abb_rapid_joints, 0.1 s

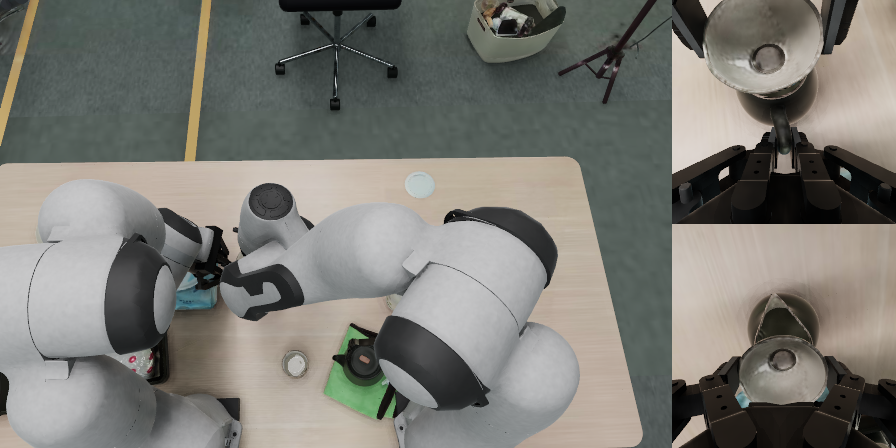R joints 32 8 17 -146 16 163 89, 328 125 111, 3 21 -98, -98 19 1, 68. L joints -26 5 25 -160 -61 146 113, 330 191 53, -4 -46 -89, -98 19 -5, 11. Camera -29 -23 1151, 39 -3 -92, -4 -100 1
T_ROB_R: MoveAbsJ [31.6,8.3,16.5,-145.7,15.5,163.1,89.2], vmax, fine, tool0;
T_ROB_R: g_MoveTo 67.8;
T_ROB_L: MoveAbsJ [-26.3,5.1,24.8,-159.5,-61.4,145.8,112.7], vmax, fine, tool0;
T_ROB_L: g_MoveTo 10.6;

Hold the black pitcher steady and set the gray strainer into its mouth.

T_ROB_R: MoveAbsJ [32.2,10.0,16.2,-146.7,14.4,166.2,89.8], vmax, fine, tool0;
T_ROB_R: g_MoveTo 27.8;
T_ROB_L: g_MoveTo 0.0;
